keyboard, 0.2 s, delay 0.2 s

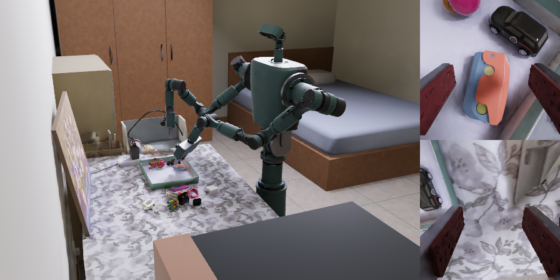R -212 737 2110, 0 100 1, -13 -1 99, 43. L -154 812 1934, -42 83 36, 53 -10 84, 53. Camera 872, 0 34 94, 100 0 0

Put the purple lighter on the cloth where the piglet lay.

L> f1 x3
